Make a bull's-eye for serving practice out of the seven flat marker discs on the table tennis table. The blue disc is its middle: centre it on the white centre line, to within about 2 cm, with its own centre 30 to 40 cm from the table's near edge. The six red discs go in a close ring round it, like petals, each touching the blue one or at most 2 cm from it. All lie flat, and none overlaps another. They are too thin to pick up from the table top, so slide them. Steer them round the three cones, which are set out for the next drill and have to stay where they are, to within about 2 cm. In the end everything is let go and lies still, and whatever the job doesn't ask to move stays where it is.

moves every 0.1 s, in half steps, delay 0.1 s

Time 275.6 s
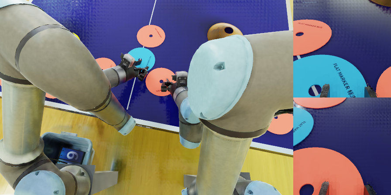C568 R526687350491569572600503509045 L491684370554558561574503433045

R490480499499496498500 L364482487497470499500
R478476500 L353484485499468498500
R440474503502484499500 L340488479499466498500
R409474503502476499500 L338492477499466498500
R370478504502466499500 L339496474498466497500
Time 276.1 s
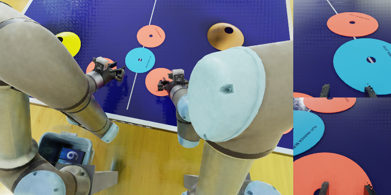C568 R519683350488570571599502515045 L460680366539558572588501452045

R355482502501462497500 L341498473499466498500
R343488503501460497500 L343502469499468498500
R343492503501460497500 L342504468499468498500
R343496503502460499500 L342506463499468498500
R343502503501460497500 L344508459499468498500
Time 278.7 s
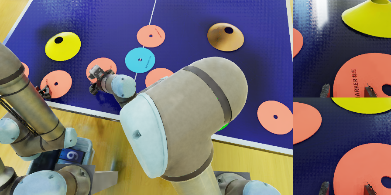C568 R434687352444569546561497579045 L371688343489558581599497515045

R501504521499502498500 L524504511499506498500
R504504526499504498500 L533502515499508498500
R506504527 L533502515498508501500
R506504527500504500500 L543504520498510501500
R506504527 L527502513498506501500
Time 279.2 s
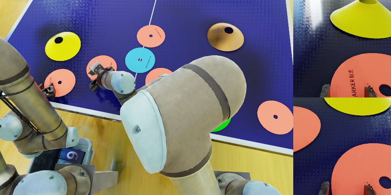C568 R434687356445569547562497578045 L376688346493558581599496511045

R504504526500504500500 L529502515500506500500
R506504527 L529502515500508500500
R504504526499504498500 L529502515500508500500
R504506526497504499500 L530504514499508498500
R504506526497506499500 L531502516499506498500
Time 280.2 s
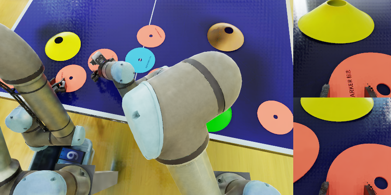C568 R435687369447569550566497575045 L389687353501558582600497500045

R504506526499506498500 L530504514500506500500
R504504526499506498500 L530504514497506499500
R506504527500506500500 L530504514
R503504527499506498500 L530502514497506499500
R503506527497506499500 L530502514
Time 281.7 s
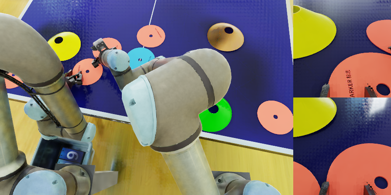C568 R437687387456569558577496563045 L409687363510558581599497490045

R507504522497508499500 L530502514
R509504522500508500500 L532502513499504498500
R513506520500508500500 L533502515
R513506520500508500500 L533500515500504500500
R512506519497508499500 L530502514
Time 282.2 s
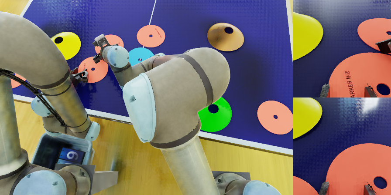C568 R439687393459569560581496559045 L416687367512558581599496488045

R511504514 L520502509
R515504512 L517502508
R516504511500504500500 L517502508
R517504513 L520502509
R514506510500506500500 L519502507498502501500
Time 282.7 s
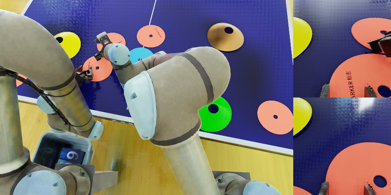C568 R442687396462569561583497556045 L420687369512558581599496487045

R514506510 L519502507
R513506509499506498500 L516502506
R513506509 L513502506
R511506507 L510502505
R509506504 L512502504
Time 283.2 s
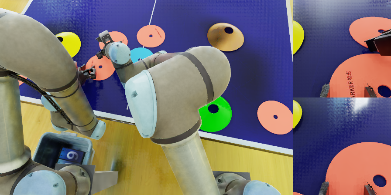C568 R444687398464569562585497553045 L424687371513558580599497487045

R509504504500502500500 L510502505500502500500
R509504504 L509502504
R509504504500504500500 L509502504
R509504504 L508502502
R508506502 L507504503
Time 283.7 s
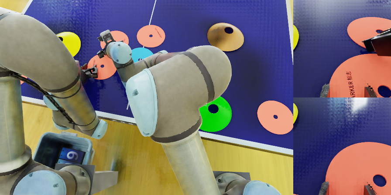C568 R445687399464569563585496552045 L426687372514558580599497486045

R508506502 L506504501
R508506502 L506502501
R508506502497502499500 L506502501
R506506501 L506504501
R507504500 L506504501
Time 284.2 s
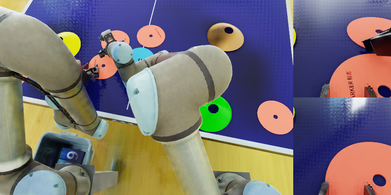C568 R446687400465569563586497551045 L427687372514558580599497486045

R508504502 L506504501
R508504502 L506504501
R507504503 L506504501
R508504502499502498500 L506504501
R508502502 L506504501
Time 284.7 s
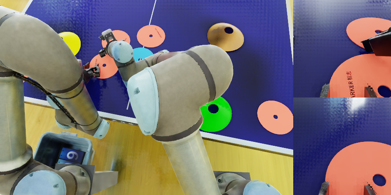C568 R447687400465569563586497551045 L428687373514558581599497486045

R508502502 L506504501
R504502500 L504504500
R504502500
L502502499
hold
hold
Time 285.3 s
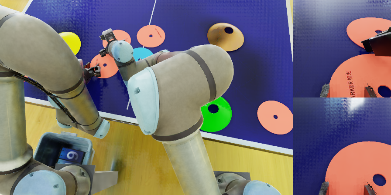C568 R448687401466569563586497550045 L429687373513558581599497486045

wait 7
R504502500 L503502498500502500500
R507500500500502500500 L506502498
R513500501 L512502500500504500500
R518500503500504500500 L514502500
R523500502 L517502501498504501500
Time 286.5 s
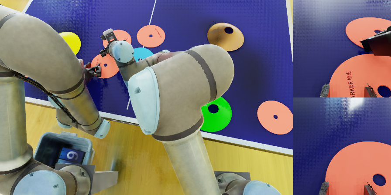C568 R449687401466569564587497550045 L430687373515558580599497485045

R522500500 L517502501498504501500
R522500500500502500500 L513502501
R520500502500504500500 L510502501
R515500502 L506494498
R513500501 L503488498
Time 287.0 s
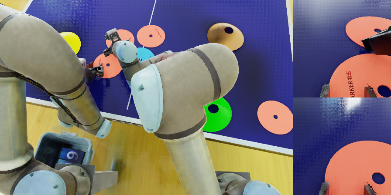C568 R453687401468569565588497548045 L433687374516558580598497483045

R507492500 L489480498
R504486500 L478478500
R511478495500504500500 L438476499499496498500
R518472491500506500500 L408478497499492498500
R552470474500518500500 L369482495497488499500
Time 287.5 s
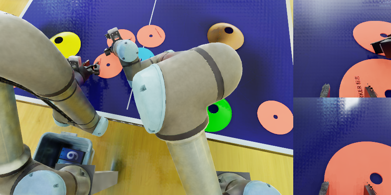C568 R455685401469569565589496546045 L427683374515558580599496484045

R578470462501526502500 L359484495498486501500
R614472444501536502500 L348488495498486501500
R627474438501540502500 L350490496498486501500
R639478431501544502500 L348494495497486499500
R637480429502544503500 L349494497497486499500
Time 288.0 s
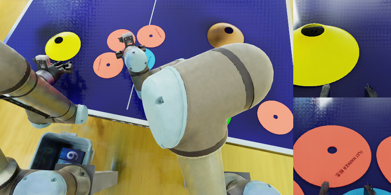C568 R477680390485570570597497524045 L394680372506560580600497495045

R639484428502544503500 L348498495497486499500
R637486429501544502500 L349500497497486499500
R637488429501544502500 L348502495497486499500
R637488429503542501500 L348504495497486499500
R636490428504542502500 L349508494497486499500
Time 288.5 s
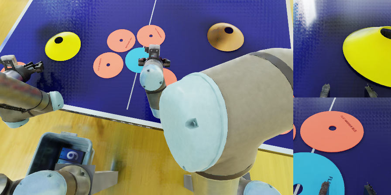C568 R509677373510569572599498489045 L358680372497561579600496506045

R638492426503542501500 L349512494497486499500
R636494428501542502500 L354516493497488499500
R638494426501542502500 L356520494497488499500
R635494426504542502500 L381522495497490499500
R637494425503540501500 L404526497498490501500
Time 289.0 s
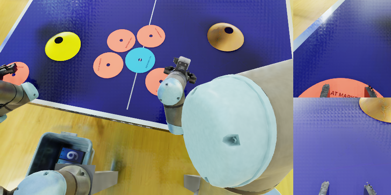C568 R541677356532568565590499456045 L324682371489563577599496517045

R637496425503540501500 L443526496
R637498425503540501500 L466524498
R636500423503542501500 L487518499
R635500421503540501500 L496514500
R634500420503540501500 L499510498
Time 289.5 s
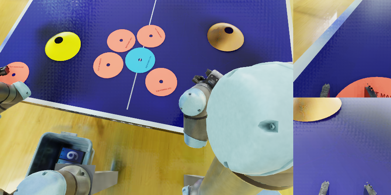C568 R572677338551568553571500430045 L314687370486563576598497520045

R634500420503540501500 L500504500
R633502418502540499500
R633502418502540499500
R629506416502540499500
R631508415503540501500
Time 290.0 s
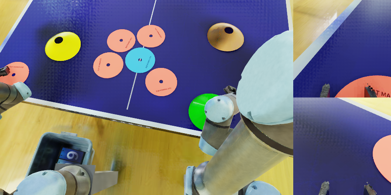C568 R603677319566567535545501411045 L313688370486563576598497520045

R628512414503540501500
R630512413502540499500
R621514414500538500500
R614516415500536500500
R594520431502530499500
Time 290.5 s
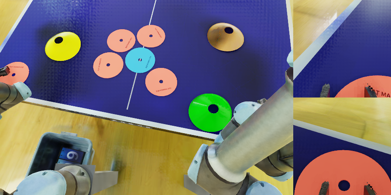C568 R632680300574566513515503401045 L313688370486563576598497520045

R576524445502526499500
R545522467502516499500
R528520480500510500500
R510516494
R505512497
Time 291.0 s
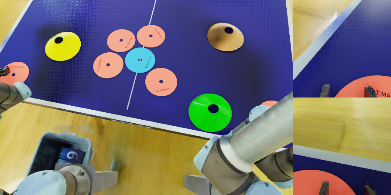C568 R645685290575566502500503400045 L313688370486563576598497520045

R502504499
hold
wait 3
R499500503 L502502499
R498502504 L503502498
R491504515500494500500 L516502495
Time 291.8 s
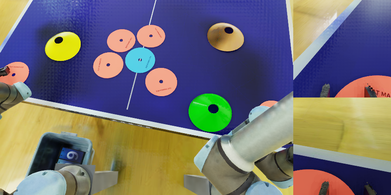C568 R646686290575566502500503400045 L313688370486563576598497520045

R486504523500490500500 L527502490502502499500
R483502530500486500500 L533502489
R482502528501486502500 L533500489504502500500
R482502528501486502500 L533502489
R482502528500486500500 L533502489504502500500
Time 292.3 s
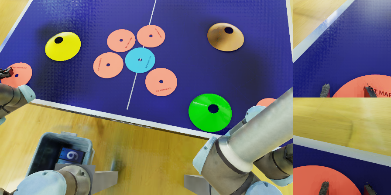C568 R643686295575566508508504400045 L319688368487562578598496519045

R481502529498486501500 L531504490
R481502529498486501500 L533504489503502501500
R481502529498486501500 L533504489503500501500
R482502528500486500500 L532502487503500501500
R482502528500486500500 L532502487503500501500
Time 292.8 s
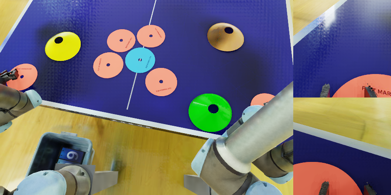C568 R639686301573566516519503402045 L326688366487559580598496518045

R481502529500486500500 L532502487
R481502529500486500500 L530500488
R481502529500486500500 L530500488
R482502528499486503500 L532498487
R482502528498486501500 L533496489
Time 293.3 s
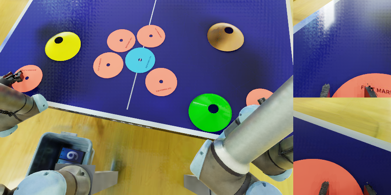C568 R635686308571566524529503404045 L333688364487558580598497518045

R483502530498484501500 L531496490
R482502531500484500500 L530498491
R482504531500484500500 L529498489
R481504529500484500500 L530498488
R482504528498484501500 L531498490502502499500
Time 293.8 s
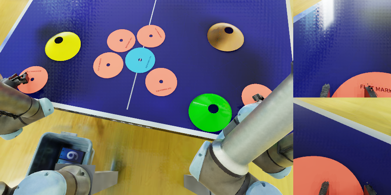C568 R631686315568566532540503409045 L340688361487558580598496518045

R481504529499484503500 L531498490
R482502531499484503500 L531498490
R481502529498484501500 L531498490
R482502528498484501500 L530500491
R481502529498484501500 L530502491
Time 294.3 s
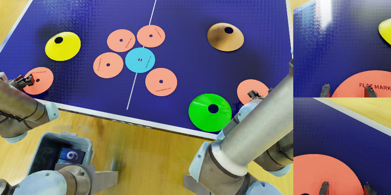C568 R628686321563566540551503414045 L347688359489558581598496517045

R482502531501484502500 L530502488
R481502529500484500500 L530504488
R482502528498486501500 L532504487498502501500
R482502528498486501500 L533504489
R482502531498486501500 L533502489
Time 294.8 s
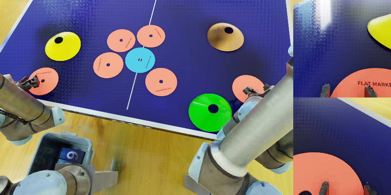C568 R624686328558567547561503421045 L354688356488558581599497517045

R482502528498486501500 L530502488499502498500
R482502528498486501500 L530502488
R482502528499486503500 L532502487500504500500
R481502529499486503500 L533502489
R481502529498488501500 L549502483
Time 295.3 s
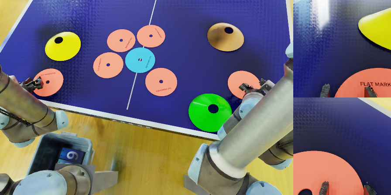C568 R620686334552568553569503428045 L359688355490558581599496516045

R479502527498488501500 L551502484500506500500
R479502527498488501500 L531502490
R479502527498488501500 L531502490500506500500
R479502527498488501500 L533502489
R478502526498488501500 L530502488500506500500
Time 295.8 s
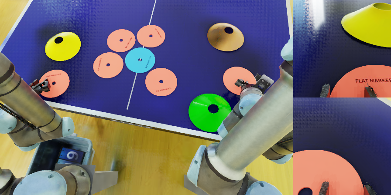C568 R616686341546568557576503435045 L368688352492557581599496512045

R477502524498488501500 L533502489497506499500
R476502525498490501500 L531500490497508499500
R475502523498490501500 L534500490497506499500
R475502523498490501500 L531500490500508500500
R473502522498490501500 L532500491500508500500
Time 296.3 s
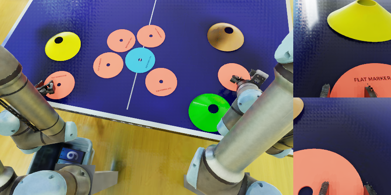C568 R611686347541569560581503441045 L375688350496558581600496507045

R473502522498490501500 L532500491500508500500
R472502520500490500500 L534500490500508500500
R472502520500490500500 L532500491500510500500
R472502520500490500500 L532500491500510500500
R471502518498492501500 L532500491500510500500
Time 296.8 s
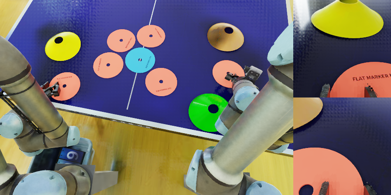C568 R605686351536569562585503448045 L383688348502558581600497500045

R471502518500492500500 L532500491500510500500
R471502518500492500500 L532500491500512500500
R471502518500492500500 L533500493500512500500
R470504519498492501500 L532500491500512500500
R471504518498492501500 L532500491500512500500
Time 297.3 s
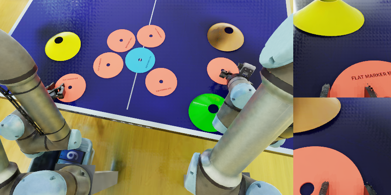C568 R599686356532569565588503453045 L390688346509558581600497492045

R473504517500492500500 L532500491500514500500
R470504517500492500500 L533500493500514500500
R469504518500492500500 L533500493500514500500
R471506518498492501500 L534500490500512500500
R473506517498492501500 L532500491500512500500
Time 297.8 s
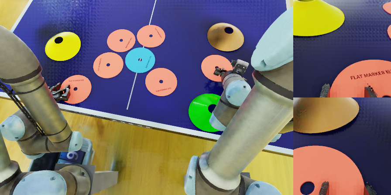C568 R593686360528569567591503459045 L397687345517558580598497481045

R471506518498492501500 L532500491500512500500
R470506517498492501500 L533500493500514500500
R465508520498492501500 L534500490500514500500
R453510527498488501500 L532502491500514500500
R470508517498494501500 L532502491500514500500
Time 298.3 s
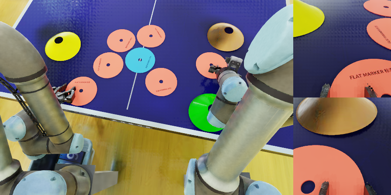C568 R587686365524569568593503464045 L405687343525558578596497472045

R470506517498492501500 L533502493500514500500
R470506517498492501500 L533502493497514499500
R472508515498492501500 L532502491497514499500
R470506517498494501500 L534502490498514501500
R470508517498494501500 L534502490500514500500
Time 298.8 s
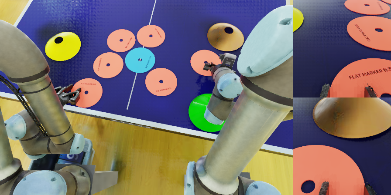C568 R581686369520569570595503469045 L412687341533558574592497461045

R470506517497494499500 L534502490500514500500
R470506517497492499500 L547502489500518500500
R472506515497494499500 L532500491500512500500
R459508526500490500500 L552502488500520500500
R454508529499490498500 L532500491500514500500
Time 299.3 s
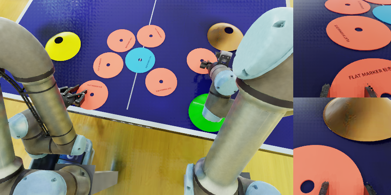C568 R576686373518569570596503473045 L419687340540558571588497453045

R472506515498494501500 L547500492500518500500
R470506517497494499500 L554500492500518500500
R472506515498494501500 L533500496500510500500
R479506511 L521500496500506500500
R481506512498496501500 L522500498500506500500
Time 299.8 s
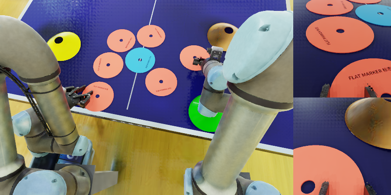C568 R569686378514569571598503478045 L427687339547558567583497444045

R478506514498494501500 L526500500500506500500
R471506518498494501500 L534498497500508500500
R480506510 L522500498
R479506511498496501500 L522500500500504500500
R479506511498494501500 L524498501500504500500
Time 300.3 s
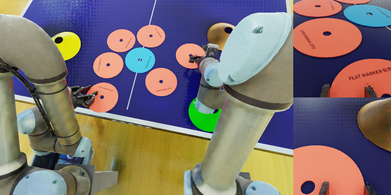C568 R564687381511569571598503481045 L433687338550558565580497441045

R471506518498494501500 L533498503500506500500
R480506510 L522498500
R480506513499496498500 L523498502500504500500
R480506513 L525498503
R475506516499494498500 L537498505500504500500
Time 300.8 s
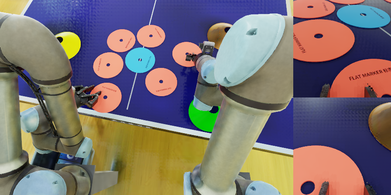C568 R560687385509569572599503485045 L438687339552558563578496438045

R480506510 L521498503
R481506507498496501500 L521498503
R480506506 L519498504
R480506506498496501500 L519498504500502500500
R480506506 L518498505
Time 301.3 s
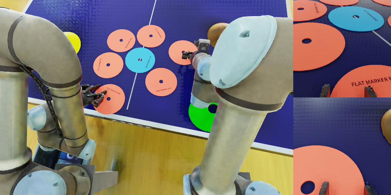C568 R555687388507569572599503488045 L443687339553558562578496437045

R484506505 L515498505
R484506505498496501500 L515498505
R488506503 L514498503
R488506503 L514498503
R491506501 L508498502
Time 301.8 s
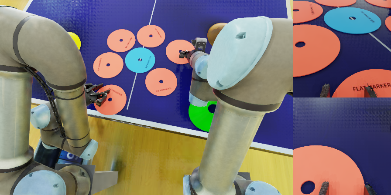C568 R552687389505569572599503490045 L447687340553558561577496436045

R491506501 L507498503
R491506501499498498500 L507498503
R491506501 L508500505
R493506500 L507498503
R492506498 L507498503
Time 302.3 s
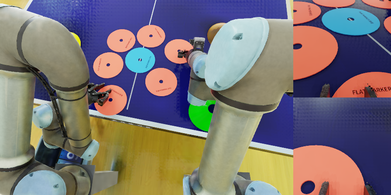C568 R550687390505569572600502491045 L448687341553558561577496436045

R492506498498498501500 L506498501
R493506500 L506498501
R493506500 L506498501
R493506500 L507498503
R493506500 L507498503
